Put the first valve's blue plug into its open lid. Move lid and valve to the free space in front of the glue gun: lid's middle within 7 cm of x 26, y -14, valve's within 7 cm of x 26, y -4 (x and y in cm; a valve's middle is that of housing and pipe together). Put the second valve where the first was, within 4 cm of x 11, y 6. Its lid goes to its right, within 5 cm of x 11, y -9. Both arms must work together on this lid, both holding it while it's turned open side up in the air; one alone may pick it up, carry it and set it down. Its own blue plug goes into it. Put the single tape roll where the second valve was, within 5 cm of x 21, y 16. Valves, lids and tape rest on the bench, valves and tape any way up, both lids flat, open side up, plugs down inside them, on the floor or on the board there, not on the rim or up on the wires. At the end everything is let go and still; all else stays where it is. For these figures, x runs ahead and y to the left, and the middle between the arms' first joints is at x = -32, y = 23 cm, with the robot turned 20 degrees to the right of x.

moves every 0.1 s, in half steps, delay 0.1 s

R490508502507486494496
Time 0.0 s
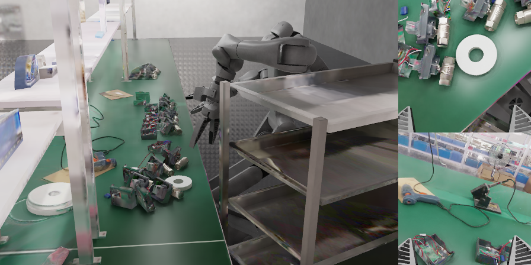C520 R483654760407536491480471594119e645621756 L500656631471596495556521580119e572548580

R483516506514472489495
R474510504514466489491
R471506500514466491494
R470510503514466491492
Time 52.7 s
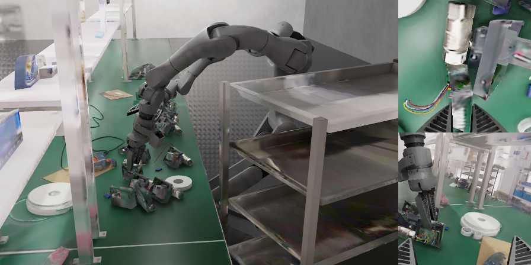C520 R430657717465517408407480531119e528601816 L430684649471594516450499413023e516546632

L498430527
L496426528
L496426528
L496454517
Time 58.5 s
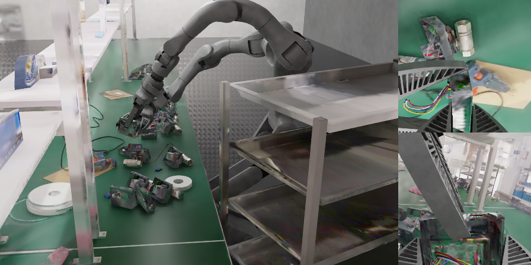C520 R419661695465517408407479532102e516607802 L421655695448584513470497405023e528528665

R500500500500500500494
R500500500500498500504
hold
hold
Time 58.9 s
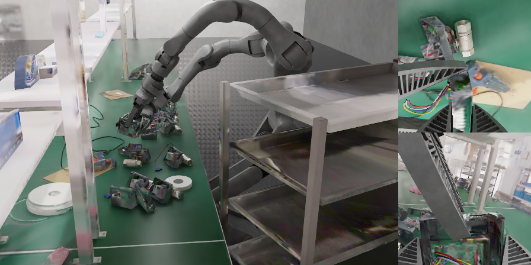C520 R419661694465517408407479531102e516606803 L421655695448584513470497405023e528528665

R505500511506500499500 L505500511507500496500
R509500523514500497500 L509500523513498495500
R509498531518498496500 L510500528518498496500
R507496533518498496500 L508498529518498496500
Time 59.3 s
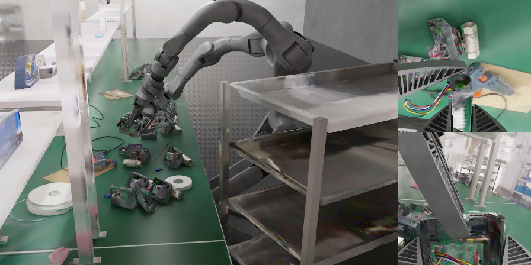C520 R421662698466524409407479530102e517602806 L423655697450585518471504404023e527528663

R505498523512498497500 L505498521514498497500
R505496523512498497500 L505498521514500497500e492502473
R508498529516498497500 L508500527516500497500e491504469
R507498531518498496500 L508500529518500496500
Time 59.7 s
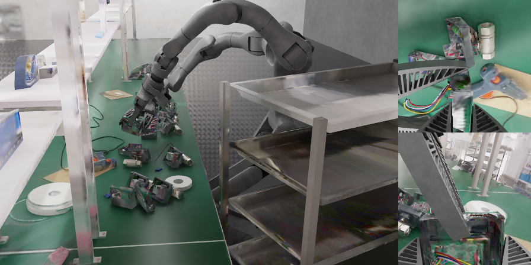C520 R422662702467533411406479527102e518595810 L424655702452584526472514405023e526528659

R507496531518498496500 L508498529518500496500
R505496521512498497500 L504498520512500497500
R505496523512498499500 L505498521512498497500
R508498527516498497500 L510500525516498497500
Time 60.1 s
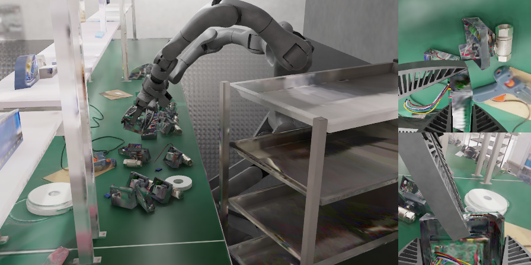C520 R424662707469542415405479524102e519588813 L426655706454582533473523406023e525529655

R507496531518498496500 L508498529518500496500
R507494533518498496500 L508498529520500496500
R505494521512500497500 L506498519514498497500
R505494521512500497500 L504498520512498497500
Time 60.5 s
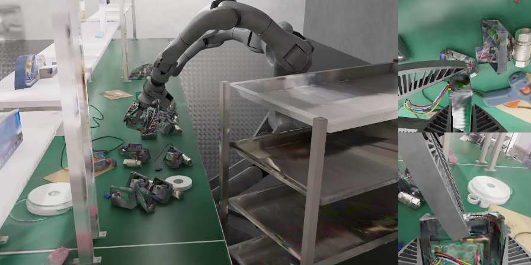C520 R426661712471552420404480521102e521582815 L427655710456579542475534409023e523530651

R506496527516498497500 L508498525516498497500
R507494531518498498500 L508498529518498496500
R509494531518498496500 L508498529518500496500
R505494521510498498500 L506498519512500497500
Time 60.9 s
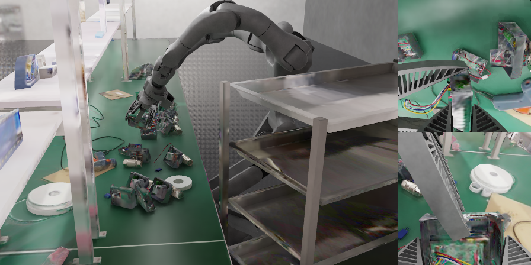C520 R427661717473561426404480518102e522577816 L429655715458576550476544413023e522532649

R504494520510498498500 L506498519512498497500
R508496527516498497500 L510500525516498497500
R509494531518498496500 L508498529520498496500
R509494531518498496500 L508498527519500494500
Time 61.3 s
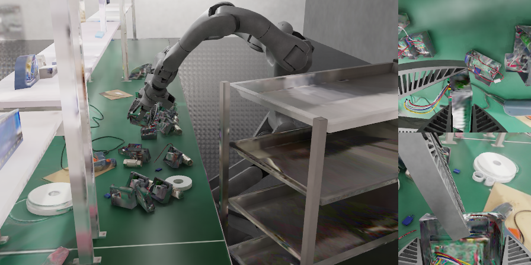C520 R429661722475568431403481516102e522573816 L430655719459572556478552418023e521534646

R504494520512498497500 L506500517512500497500
R504494520512498497500 L508500517512498497500
R510496525516498497500 L509500523516498497500
R508494529518498496500 L510500526517498494500
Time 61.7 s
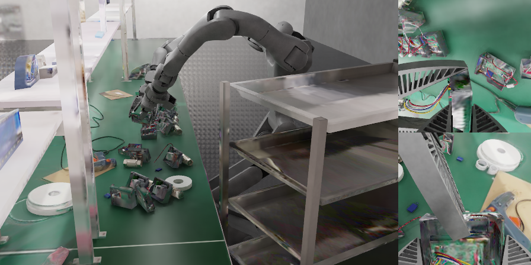C520 R430661726477575438403482513102e522568816 L432655723460567563480560423023e519536643

R509492531518498496500 L510500526517498494500
R506486527516498497500 L510492525518500496500
R506482525516498497500 L507488523516500497500
R506480525516498497500 L507486523516498497500
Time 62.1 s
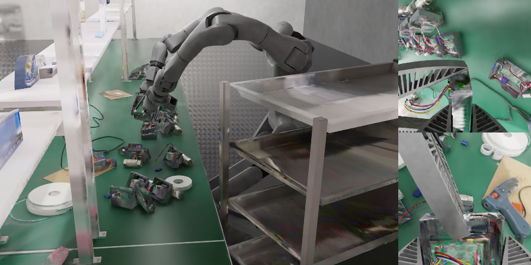C520 R432659732480582447402484510102e522563814 L433654728462561570482569430023e518540640

R508478525516498497500 L509486523515498495500
R507480523514498497500 L509486521513498495500
R507480521514498497500 L509486521514500497500
R509480523514498497500 L509486521516500497500
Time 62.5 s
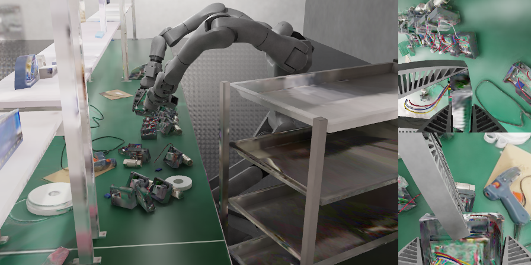C520 R434656736483588455401485508102e521558812 L434651732462555575485576437023e517542638

R508480525514498497500 L509486523516498497500
R507478523516498497500 L509486523515498495500
R507478521514500497500 L509486521513500495500
R507478521514498497500 L509486521514500497500
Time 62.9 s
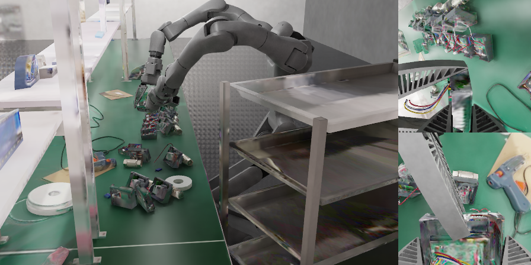C520 R435653741485592464401486506102e520553810 L436648736463548580487582445023e516544636

R507478523514498497500 L509486521516498497500
R507478523513498495500 L509484523515498495500
R507476523513500495500 L509484523515498495500
R506478519514500497500 L508486519514500497500
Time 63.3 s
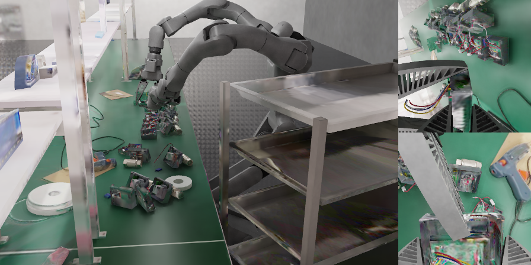C520 R437649746488596473401489504102e519548807 L438645740464541584490588453023e515547635

R507478521514498497500 L509486521514500497500
R505478521514498497500 L509484523516498497500
R505476521514498497500 L507484523516498497500
R507476523516498497500 L509484523515500495500
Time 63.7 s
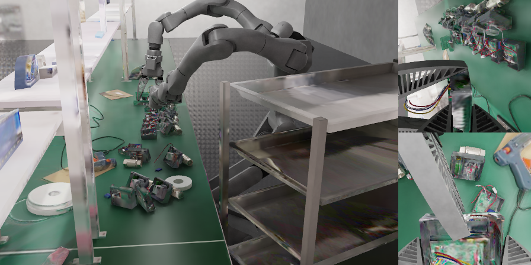C520 R438646750491598482400491502102e518544803 L439642744464533587493592462023e514550634

R506478519514500497500 L508486519513500495500
R506478519511500495500 L508486519513500495500
R506478519511500495500 L508486519514498497500
R506480517512498497500 L508488519514498497500
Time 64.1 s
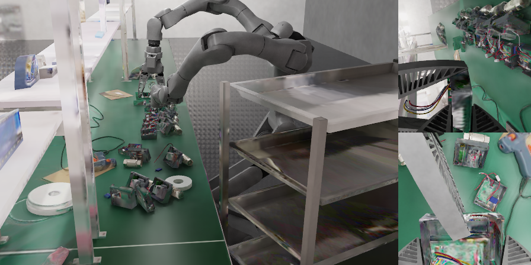C520 R440642754493599491400493501102e518540800 L440639748464526590495595470023e513553633

R506482517512498497500 L508488517512500497500
R505482513510500498500 L507490515509500496500
R505484513508500498500 L507490513509500496500
R505486511505500497500 L507492511508500498500
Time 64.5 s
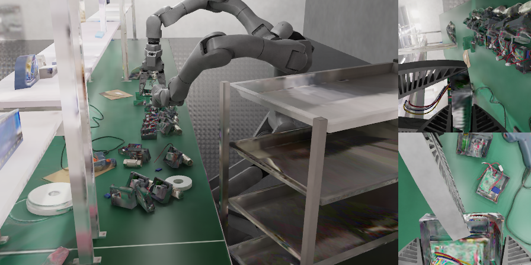C520 R441640757495600498400495499102e517536795 L441637751464520591497597477023e512557633

R510472526517500494500e497466460 L510480526520498496500
R513458542529498493500e497454439 L516468544531498491500
R506468527521498495500 L510478528521498493500
R499486506508500498500 L504494509506500499500
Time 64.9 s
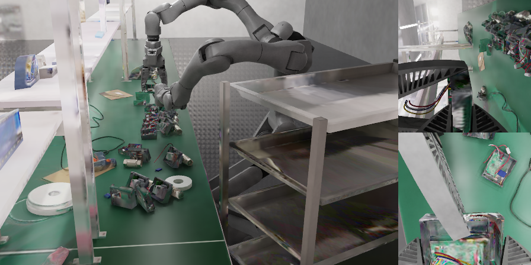C520 R443635763499599512400499498102e517532790 L443633756464509593501600491023e511561634

R500496500
L502502502
L504502501
L504502501
L504502501
L504502501
L504502501500500500540
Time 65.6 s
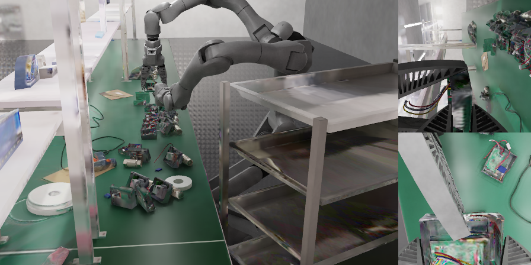C520 R442634763499599513400499498101e516531788 L443632756463508593501600491023e511562634

L504502501500500500540
L502502502500500500540
L500500500500500500521
L500500500500500500510
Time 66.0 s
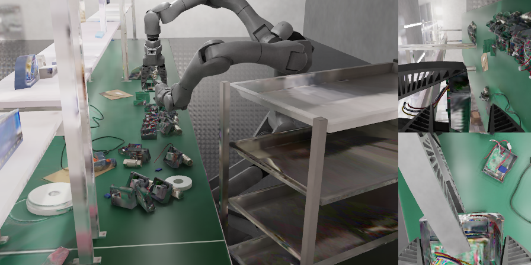C520 R443634763499599513400499498101e516531788 L444633757464509593501600491077e511562634

hold
hold
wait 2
L507486478
L515472458
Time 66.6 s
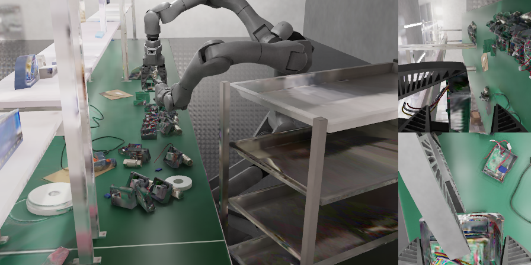C520 R443634763499599513400499498101e516531788 L444632756464509593502600491078e512560632

L518458443500500500495
L523450437500500502495
L514464462500500502492
L504482489502500500492
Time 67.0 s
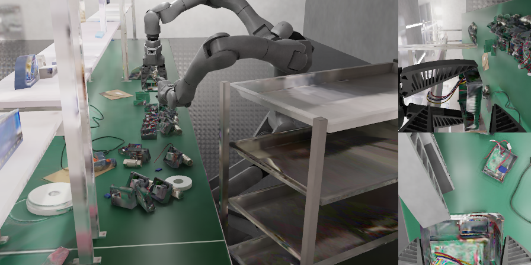C520 R443634763499599513400499498101e516531788 L448625745463509593501600491071e516555625

L502496500502502500495
hold
hold
L504500501
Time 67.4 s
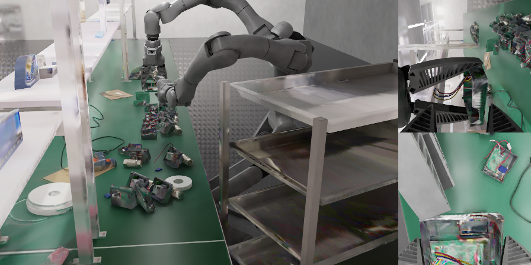C520 R443634763499599513400499499101e516531788 L447625745463508593501600492066e516554624

hold
hold
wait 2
L498504498498498498500e502496500
L490512494493496497500e502492500
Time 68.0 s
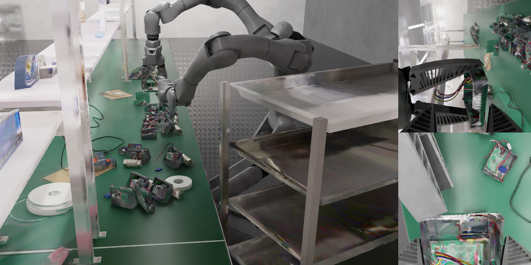C520 R443634763499599513400499499101e516531788 L448625745464508593501600491066e516553624

L478524484489494496500e504488499
L465534471482490494500e506484499
L458544460478488493500e509478496
L454548451474486492500e509476496
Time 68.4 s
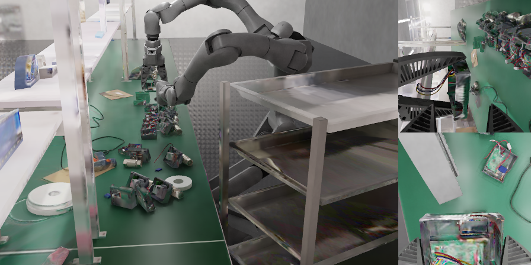C520 R443634763499599513400499499101e516531788 L444633741461521590506598480066e517551623

L452554439471484488500e512472497
L450556425468482487500e514468497
L454556412465480483500e516466497
L459554399463478482500e520464496
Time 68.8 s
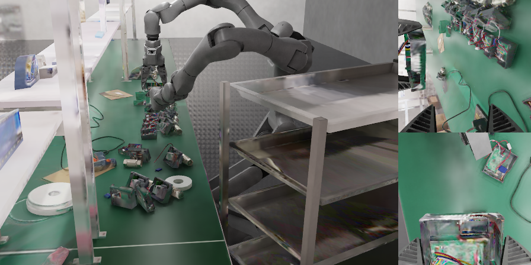C520 R443634763499599513400499499101e516531788 L437646727456546577520589459066e520545623

L466548387463478482500e520464496
L479544380465478479500e521464495
L490536373464478477500e521464495
L501526369466478475500e524462497
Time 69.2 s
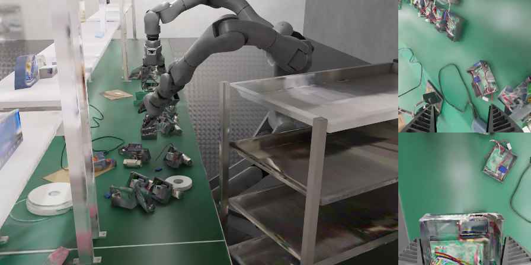C520 R443634763499599513400499499101e516531788 L434658703456572554541570441066e524538622

L515516367468476474500e526462496
L531508372469478472500e528464496
L542500378471478472500e526466496
L550490386474478473500e528466496
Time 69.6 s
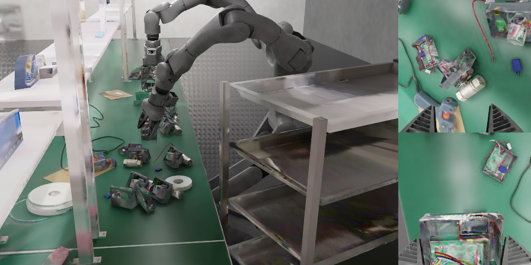C520 R443634763499599513400499499101e516531788 L442662676467590529562543435066e529531621

L558482395475480473500e528468496
L565476406479482472500e526472496
L563470416482484475500e526474496
L562468431485486477500e524476497
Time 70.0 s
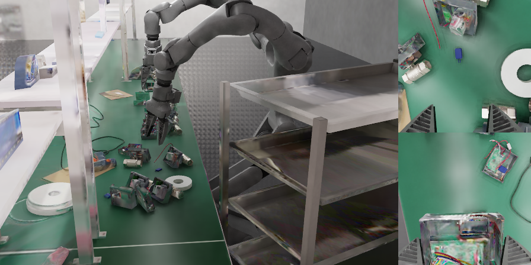C520 R443634763499599513400499499101e516531788 L455659656484598510576518438066e533526621

L561468443487486478500e522478497
L553470453490488482500e520482498
L543474464493490487500e516484498
L531480475496492491500e514488499
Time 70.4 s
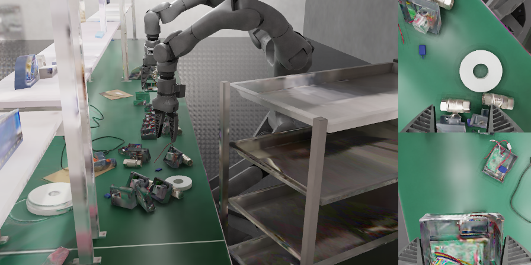C520 R443634763499599513400499499101e516531788 L467654646497600501582503443066e537522620

L520486487497494495500e508494498
L507494496e504498499
L502498500
L502498502
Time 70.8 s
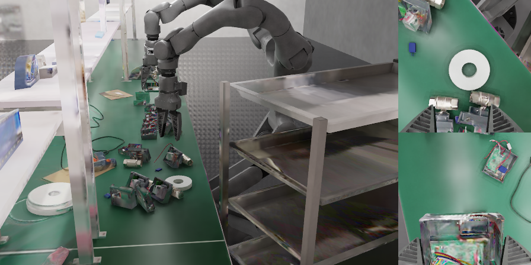C520 R443634763499599513400499499101e516531788 L469652644499600499583500444066e538521620

hold
hold
R502522489500482500500
R505544478500466500500
R511556475500460500500
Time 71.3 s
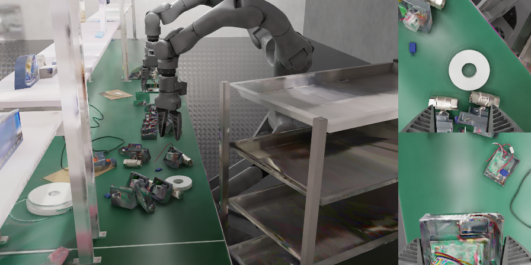C520 R443638761497599512401499487101e516532789 L469652644500600499583500445066e538521620

R513558475500460500500
R511558475500460500500
R511558475500460498500
R513558475500460498500
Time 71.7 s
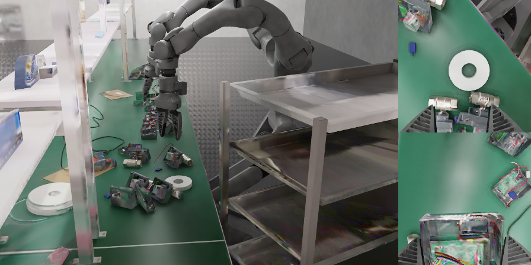C520 R445649755494599511409499459101e516534791 L470652644500600500583500445066e538521620

R513558475500460498500
R513558475500460500500
R513560475500460500500
R515560474500460498500
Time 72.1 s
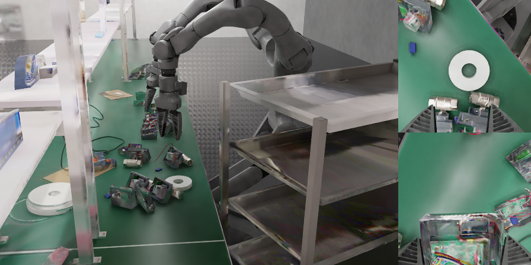C520 R446660750490599509424498435101e514538791 L470652644500600500583500445066e538521620

R515560474502460498500
R514560472502460498500
R514560472500460498500
R514560472500460498500
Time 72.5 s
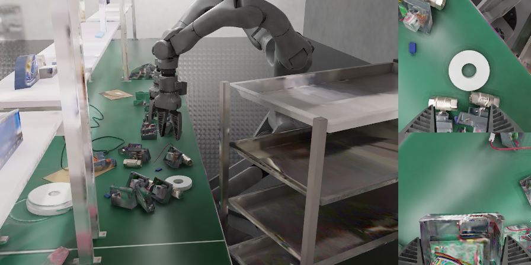C520 R448671744489599506446499416101e511542790 L470652644500600500583500445066e538521620

R515560474500460500500
R515558474500460500500
R517558474502460498500e480538492
R516560472502460498500e479542490
